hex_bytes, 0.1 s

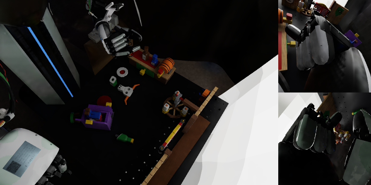R -199 449 65, 24 91 34, -82 0 58, 23, tips 38 96 70, 40 48 74, 24 75 5, 40 72 -8, 55 71 -20. L -4 530 495, 93 35 -11, -12 2 -99, 23, tips 18 -97 80, 18 -47 81, 14 -73 18, 31 -74 7, 48 -74 -3. Camera 665, 0 88 48, 100 0 0

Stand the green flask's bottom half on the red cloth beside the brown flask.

800800800800800800B4280080080080080080080080080080080080080080080080C84077983777489AB3C800800800800800800800800800800800800800800800
